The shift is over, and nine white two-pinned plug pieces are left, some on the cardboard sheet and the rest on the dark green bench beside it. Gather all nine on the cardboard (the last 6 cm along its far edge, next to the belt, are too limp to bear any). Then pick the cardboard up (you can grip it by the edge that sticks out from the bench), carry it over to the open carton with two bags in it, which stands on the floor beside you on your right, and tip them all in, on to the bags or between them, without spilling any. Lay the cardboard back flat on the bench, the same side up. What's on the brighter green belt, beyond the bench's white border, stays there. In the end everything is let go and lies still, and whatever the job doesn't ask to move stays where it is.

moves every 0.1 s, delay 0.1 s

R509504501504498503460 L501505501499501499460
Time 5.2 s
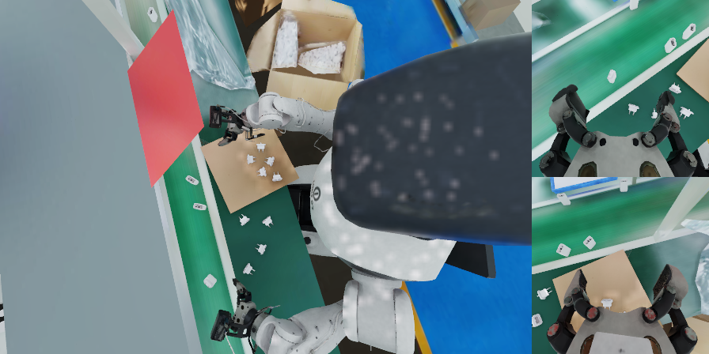C581 R449696327417556496496501600121e574694331 L463696174423559525531500595120e585683175

R518509501509495505460 L503509502498502497460
R528516502512493506460 L504515504498504496465
R532517503514492507460 L505517504498505496484
R535521503515492506463 L505518504498504495494
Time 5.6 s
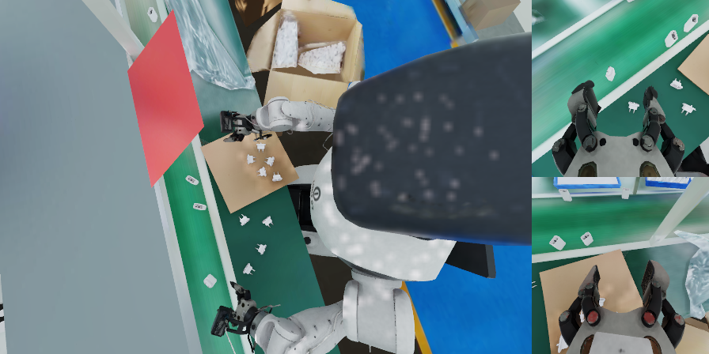C581 R456698327412547496489487598070e587690334 L464700175426562527535501594076e585682174

R535520502514492507477 L505518503497504495500
R535520502514492507491 L505518504497504495500
R535521503514492506500 L506518504498504495500
R535522503514492506500 L506518505498505495500
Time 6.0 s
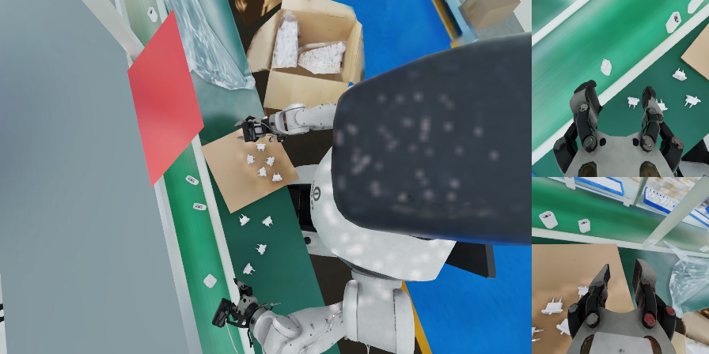C581 R469704328407536494481464591040e606680338 L466707176432568528540502592073e584682172

R535522503515492506500 L505518504497505495500
R534522503515492506500 L505517504497504495500
R534521503514492507500 L505517504498504495500
R534521503514492507500 L505517504498505496500
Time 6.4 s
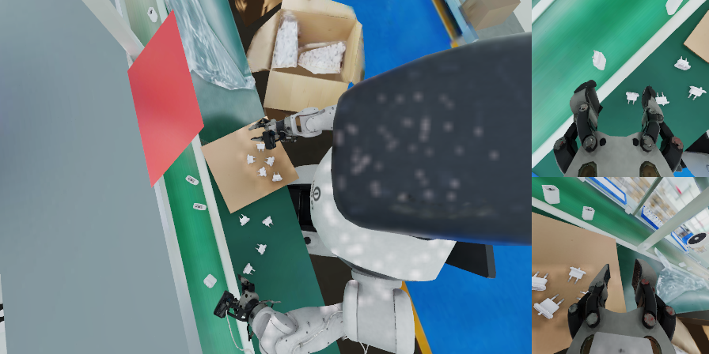C581 R482710328404525490477443579040e617668342 L468714178439573530546502589073e584681170

R534522503514492506500 L504517503497504496500
R533521503515492506500 L504517504497504495500
R533520503515492507500 L504517505497505495500
R533519503514492507500 L504516504497505496500
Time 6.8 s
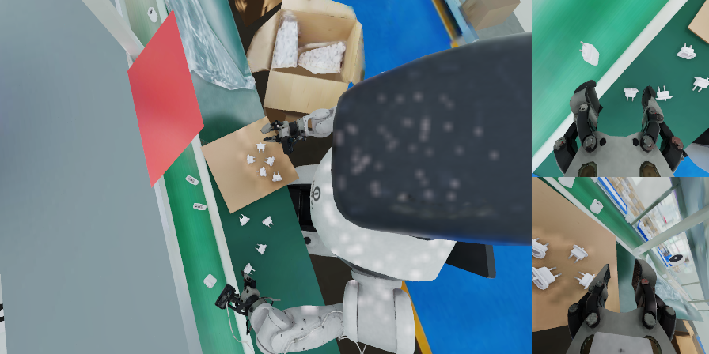C581 R495717329403516483477425562040e621662344 L470721179445578530551503586073e582681168

R533520503514492507500 L505517504498504495500
R532520503514492507500 L505517504498504495500
R532522503514493507500 L504516504497504496500
R530524503514492507500 L505517504497504496500e495497489
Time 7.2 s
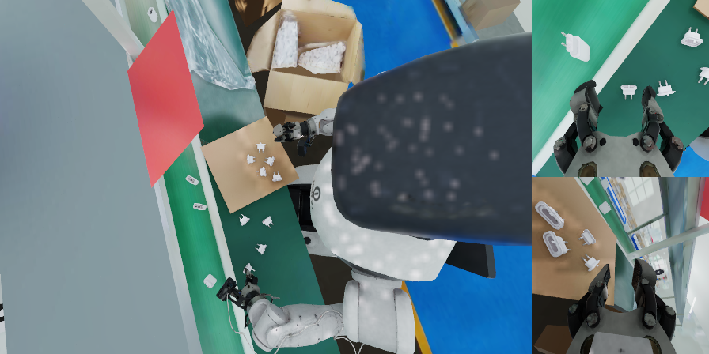C581 R509724330404507473483409539040e622661344 L472728181453583530557503582073e580681166

R527526503514492507500 L505517504498505495500e494496488
R523528503515492508500 L506518503497505495500
R520530502514492508500 L504516504497504495500
R511519502508496504500e494517485 L502510503499503497500
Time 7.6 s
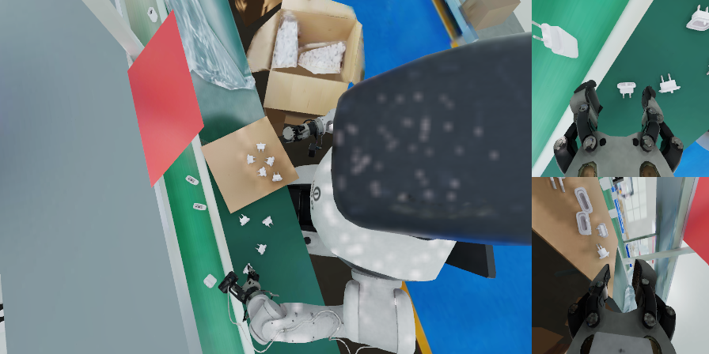C581 R519733330407502463490402519040e619665343 L474734182460587530561502579073e578680163

R507518502507497503500e493518481 L501508502499502498500
R506519504509497506500 L503510502499502497500e496497491
R506520505508496505500 L503510503499503497500e495496490
R503513502505497502500 L502506501499502499500
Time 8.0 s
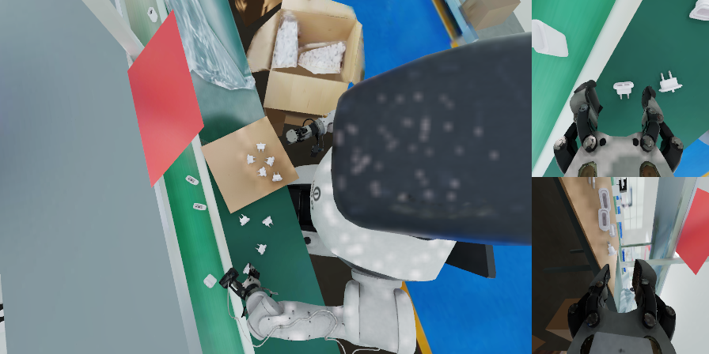C581 R523741331410500457496400507040e615672338 L475738183464589530564500577073e577680161

R502511502503499501500e493513483 L501505501499501499500
R502511501e493515479 L502506501499502498500
R500510504501501501500 L501505501
R500508503 L501504501
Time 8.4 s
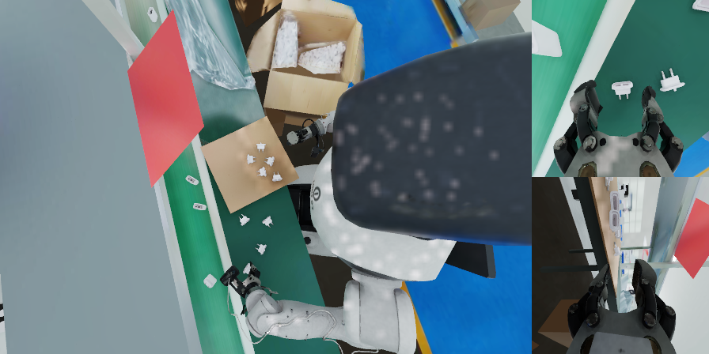C581 R524745331411500455498400503040e612677334 L476740184467590529566500575073e575680160

R501507502502500501500e493509490 L501503501499501499500
R501506501e493509487 L501503501e497497493
R500506503501500501500 L500503501e497496492
R500506502 L502504500499501499500
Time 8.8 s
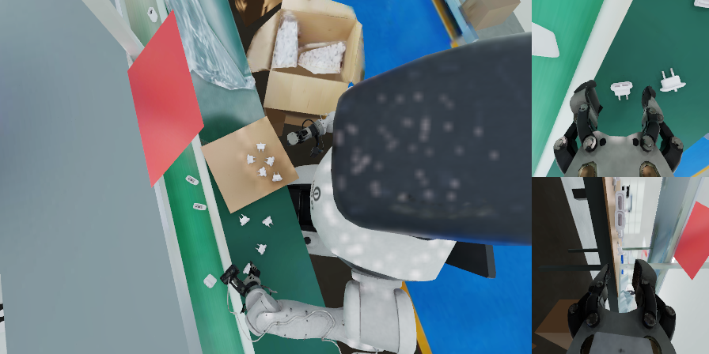C581 R524748331411500454500400501040e609680331 L476741184467590529566500575073e575679159

R500505502 L502504500
R501502501 L501502500
Re499502495
Re500501495
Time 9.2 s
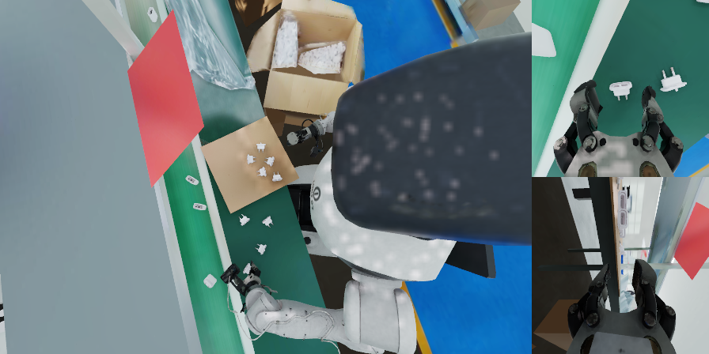C581 R524749332411500454500400500040e607681332 L476742185468590529567500574073e574679158

hold
hold
hold
L500508500
L499516500
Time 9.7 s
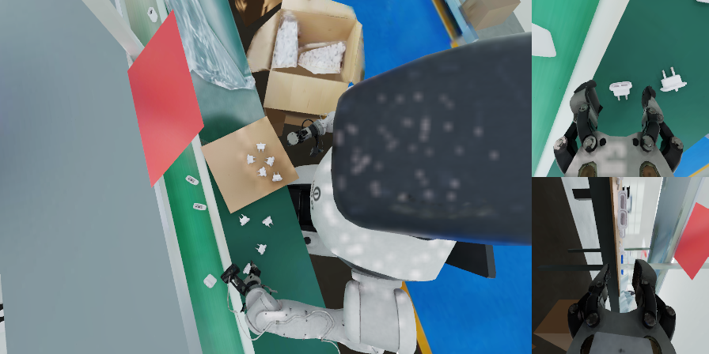C581 R524749332411500454500400500040e607682331 L476743184468590528567500574073e574679158

L501519501
L501517502
L501512502501500499460
L501507502501500499460
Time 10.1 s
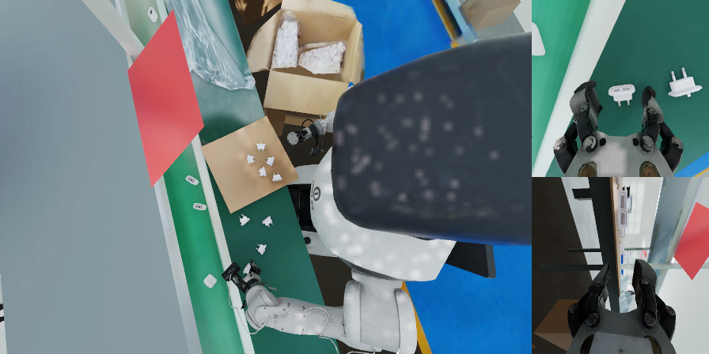C581 R524749332411500454500400500040e607682331 L476749184468591528567500574066e574680159

L500503501500500500460
L500501501500500500460e499498496
L500497501500500500460e500497495
L501492500500500500460
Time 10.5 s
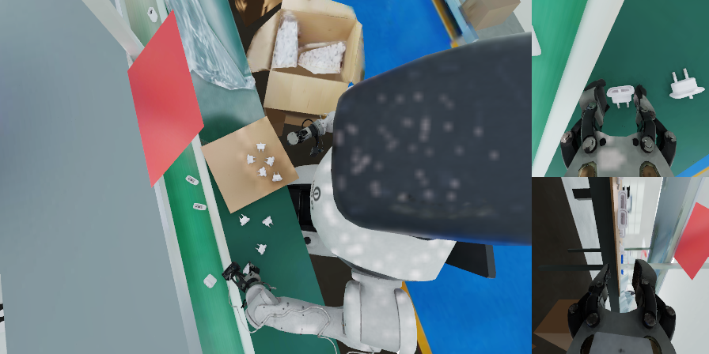C581 R524749332411500454500400500040e607682331 L476750184469591528567500574045e573680159

L500480500
L500471500
L499480500
L499494499
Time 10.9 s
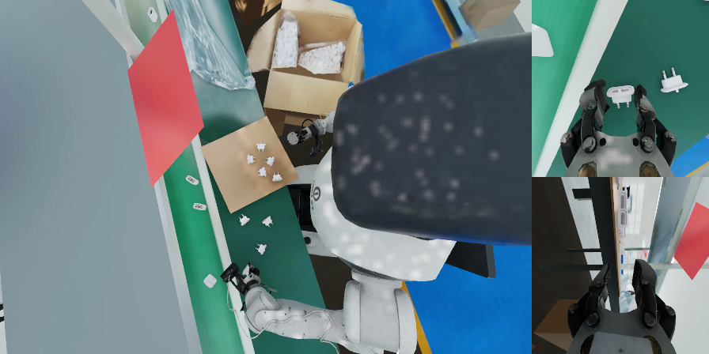C581 R524749332411500454500400500040e607682331 L476743185469591528567500574045e574678157

hold
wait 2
L500500509500501500490
L500500520
L499499532501502500490
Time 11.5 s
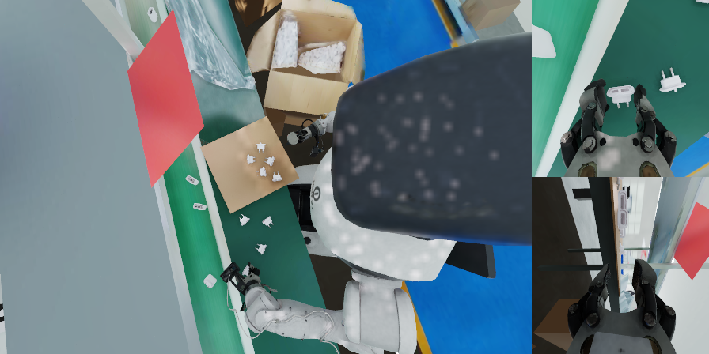C581 R524749332411500454500400500040e607682331 L476742186469591528567500574045e573679158

L498499537
L497498538501502501490
L498498539501503501490
L498498539
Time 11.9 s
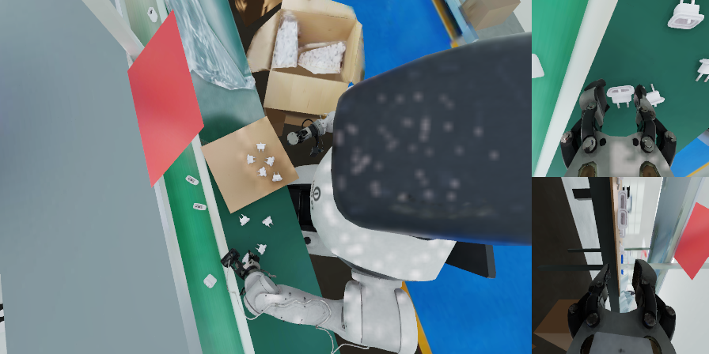C581 R524749332411500454500400500040e607682331 L476742200470591528569500573045e571682163

L498498539501502500490
L497498539e488507511
L497498538501502500490e487506510
L499499537501503500490
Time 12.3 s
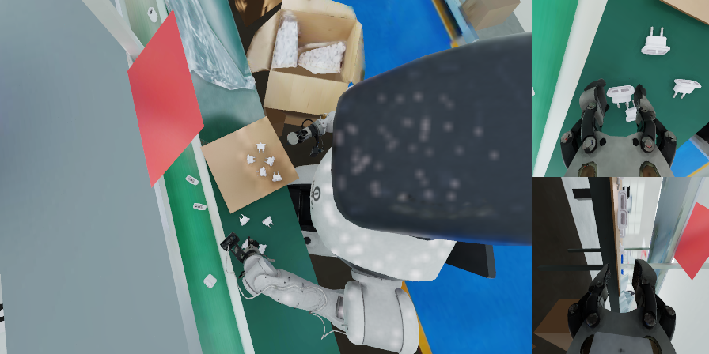C581 R524749332411500454500400500040e607682331 L475742214470591529570500571045e567685168

L499500538501503500490
L499500538
L498499538500502500490
L498499538
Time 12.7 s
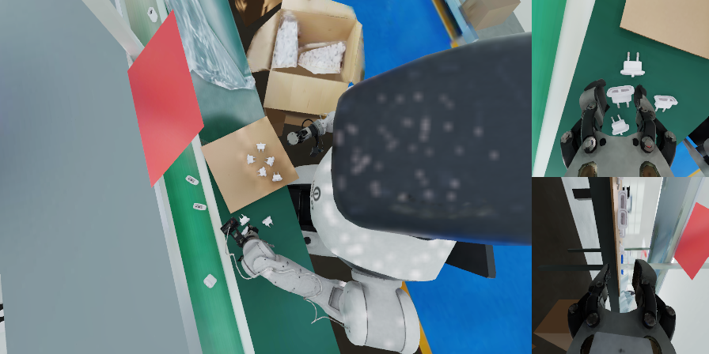C581 R524749332411500454500400500040e607682331 L475742229471591530572500569045e563688175

L498499538501502500490
L499499538501503500490e486504514
L499500537e485503515
L499500537500503500490
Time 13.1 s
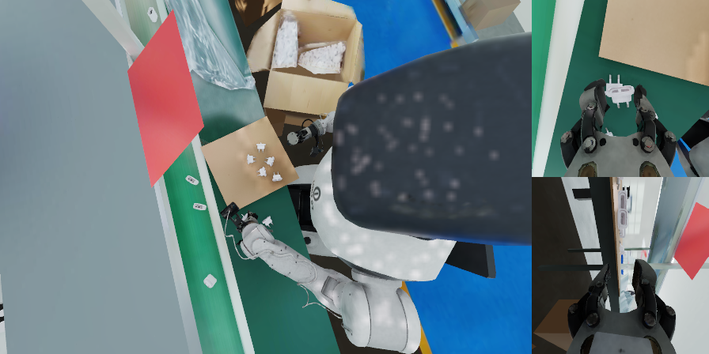C581 R524749332411500454500400500040e607682331 L474742245472591531574500567045e557690183

L499499538
L498499537501502500490
L499499537
L499499537500502501490
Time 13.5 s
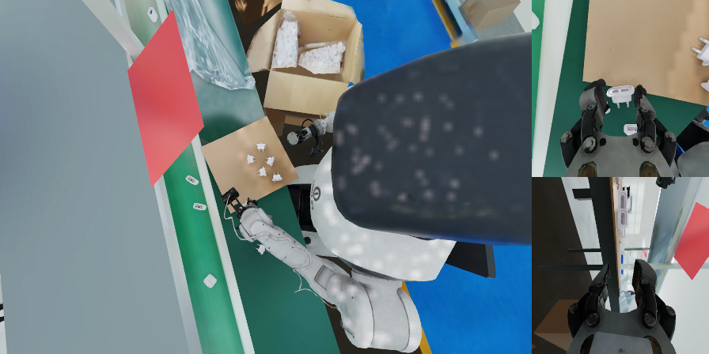C581 R524749332411500454500400500040e607682331 L473742259473591532575500566045e553691191

L499499538
L499507529
L499516520
L500518510
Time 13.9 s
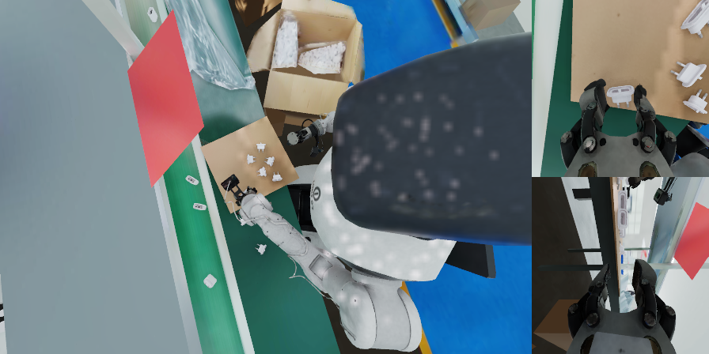C581 R524749332411500454500400500040e607682331 L473744270472590532576500565045e549691198

L501514506
L500507503500501500519
L500502502500501500519
L500495502501501500516
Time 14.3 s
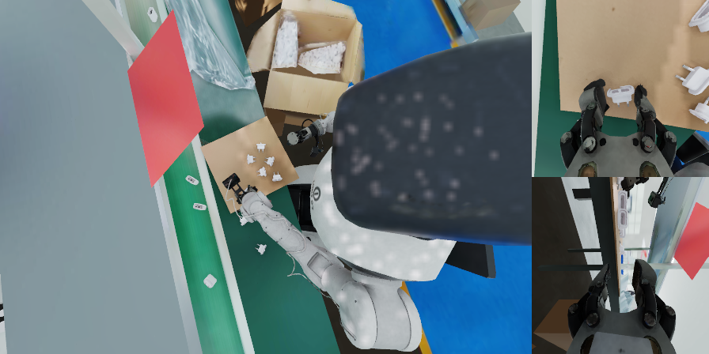C581 R524749332411500454500400500040e607682331 L473749271473591532577500564054e549691199

L500490502
L499481498
L499475494
L498483496
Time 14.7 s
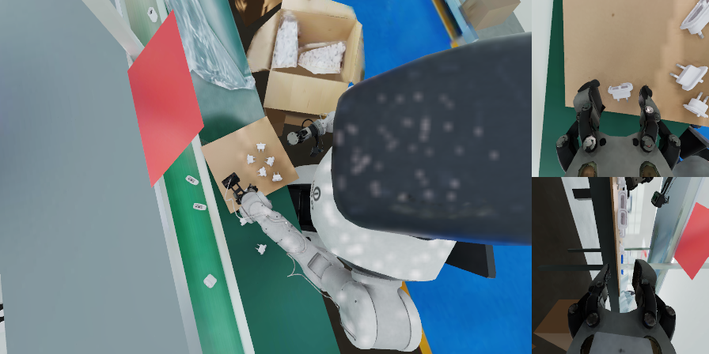C581 R524749332411500454500400500040e607682331 L473743271473591533577500564063e549691199

L499494499
hold
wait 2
L500500491500501500508
L500500481500502500508
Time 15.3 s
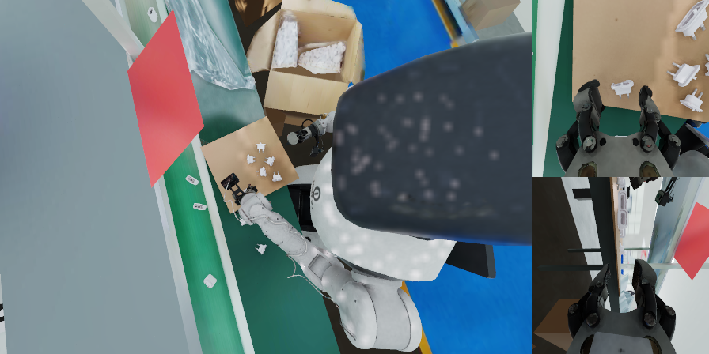C581 R524749332411500454500400500040e607682331 L473741270473590533577500563064e549691197

L500501470499503500505
L500501466500503500500
L500501463500503500500
L500501464500504500500
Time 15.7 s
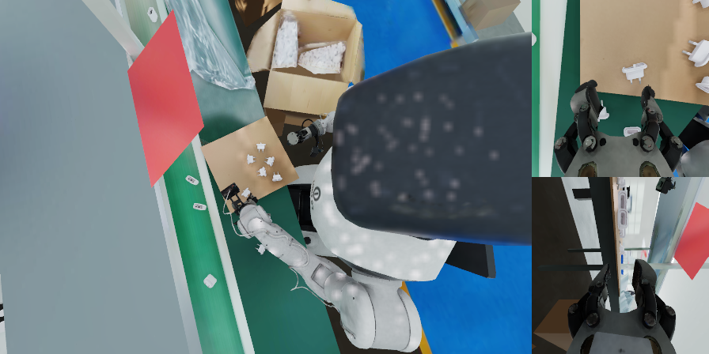C581 R524749332411500454500400500040e607682331 L473742258475591534580499559070e551691189

L499500478
L498500482499501501500
L500499481500502500500
L500501478500502500500e499495478
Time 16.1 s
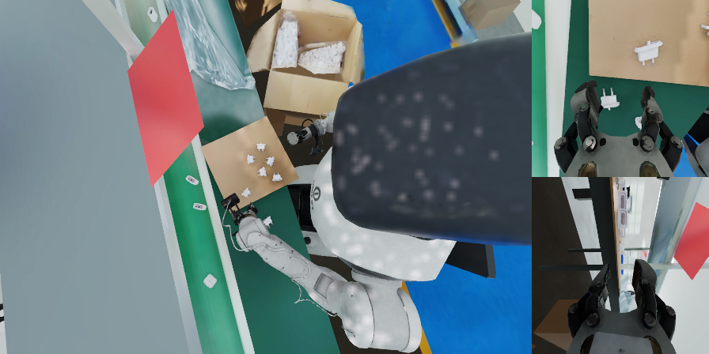C581 R524749332411500454500400500040e607682331 L473742247477591535583499556070e552690181

L499500486e497496482
L499500489
L500499492500502501500
L500500491
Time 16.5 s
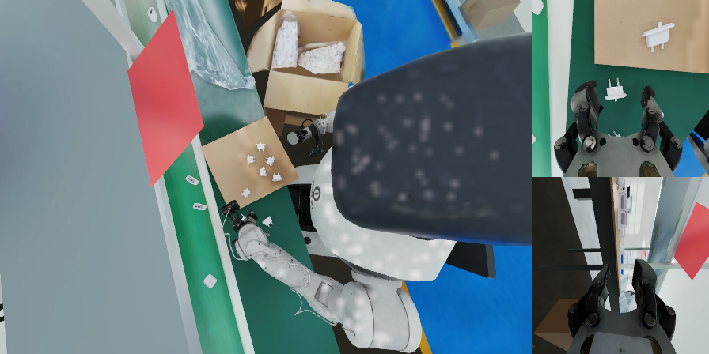C581 R524749332411500454500400500040e607682331 L473742242477591535584500554070e552689175

L500500492
L499499494
L500499494501501500500e496496489
L500500495e495495487
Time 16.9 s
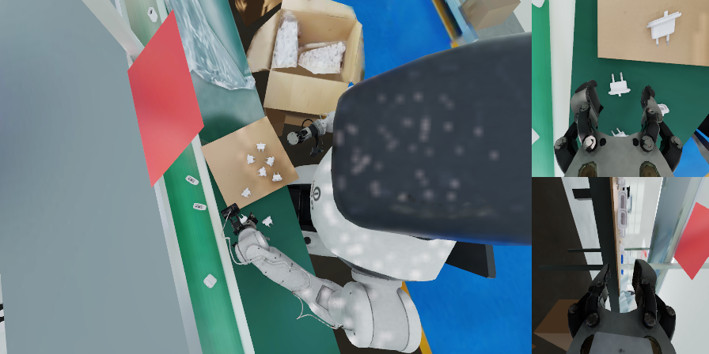C581 R524749332411500454500400500040e607682331 L473742239478591536584500554070e553688173

L499500494
L499499497
hold
hold
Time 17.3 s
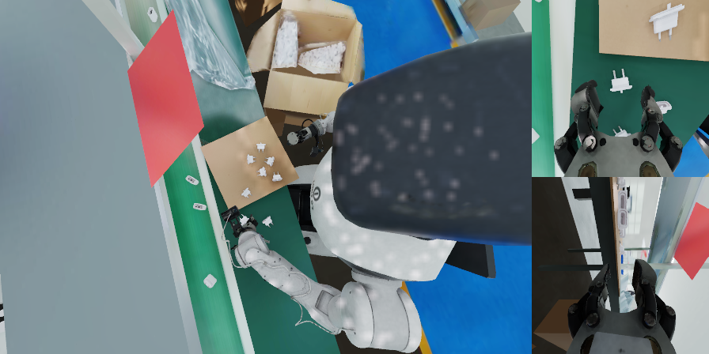C581 R524749332411500454500400500040e607682331 L473743237478591536585500553070e552687170

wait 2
L501507501500499500500
L502515501500497500500
L504520500
L504520501
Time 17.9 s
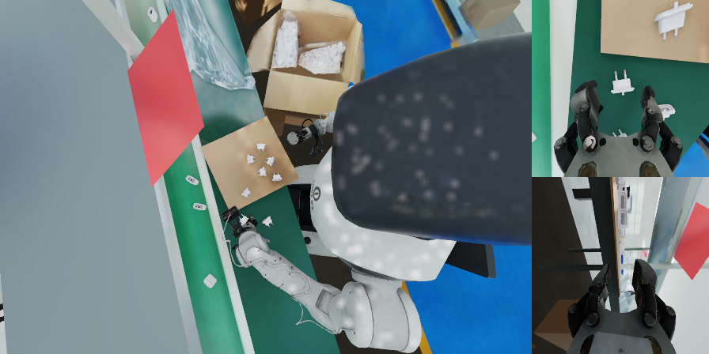C581 R524749332411500454500400500040e607682331 L473746237476590536583500555070e553687170

L503514501499500499460
L503509501499500499460
L501504501500500500460
L501503500500500500460
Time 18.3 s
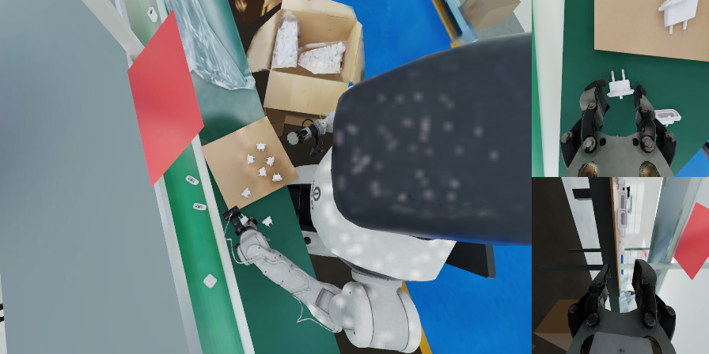C581 R524749332411500454500400500040e607682331 L473750237476590535583500555045e553687171

L502498500500500499460
L502493500500500499460
L500481500
L500472500
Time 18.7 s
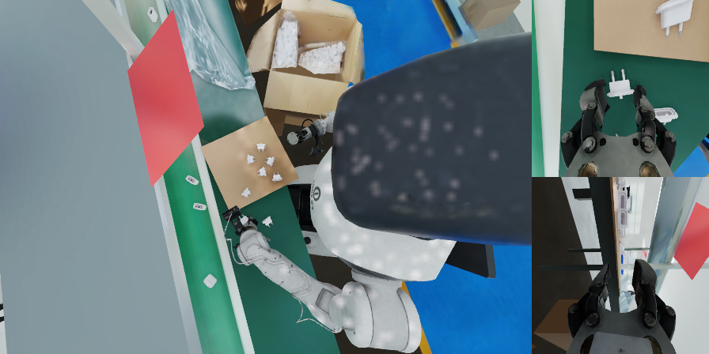C581 R524749332411500454500400500040e607682331 L474748237477591536583499555045e553687170

L498481500
L498494500
hold
hold
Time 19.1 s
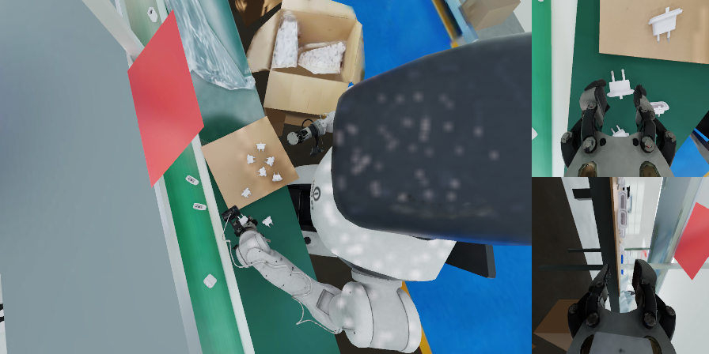C581 R524749332411500454500400500040e607682331 L474742237477590536583499555045e553687171

hold
L498500509
L497500518
L497500530
L496501534
L496501537
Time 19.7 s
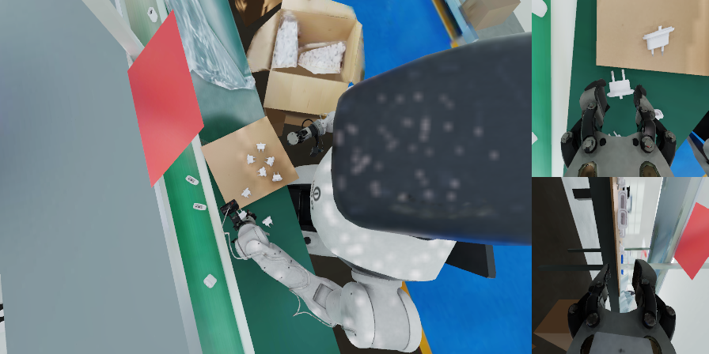C581 R524749332411500454500400500040e607682331 L472742245477591535583500556045e550688176

L496500536
L496500537
L496500537e482500521
L496501536e482499521
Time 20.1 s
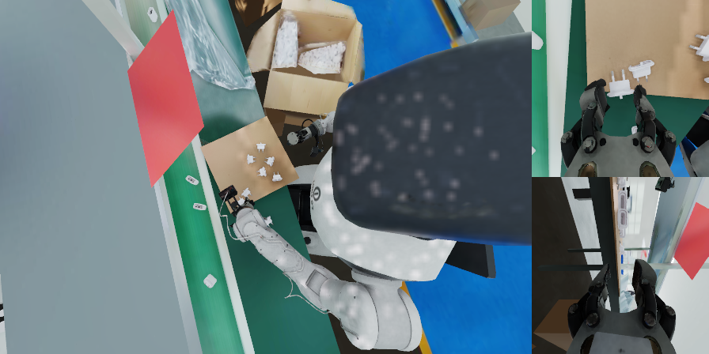C581 R524749332411500454500400500040e607682331 L470742259477591535583500556045e545690186

L496501535
L496500536
L496500536
L497508527
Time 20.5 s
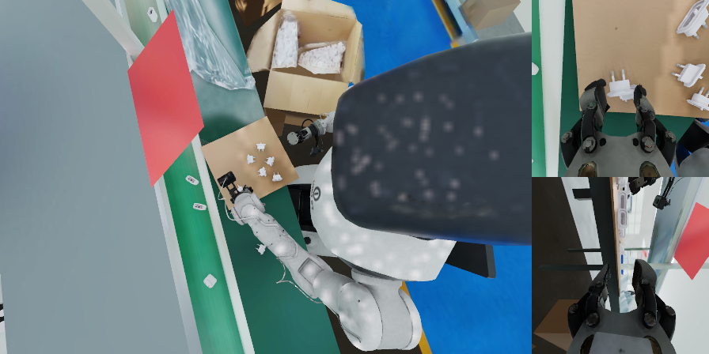C581 R524749332411500454500400500040e607682331 L468742273477591535583500556045e539689195

L498517519
L500519509
L501515506
L500509503499500500520
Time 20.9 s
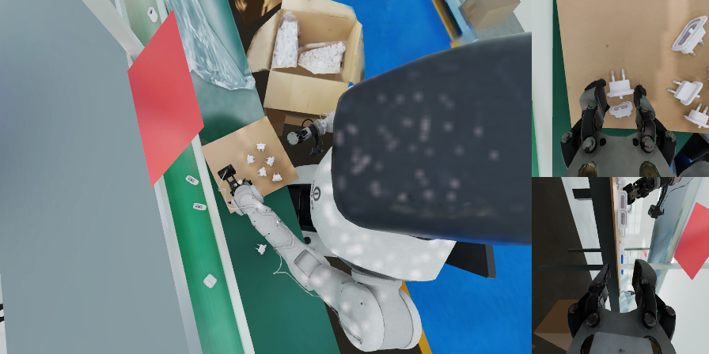C581 R524749332411500454500400500040e607682331 L467748280477590536583499555045e536688200

L501503502500500500520
L501496501500500500516
L501492501
L502483498
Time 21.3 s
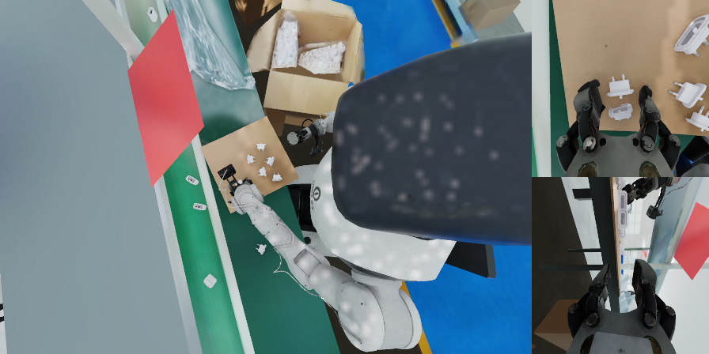C581 R524749332411500454500400500040e607682331 L467748280477591535583500556063e536688201

L502476494
L501484496
L500495499
hold
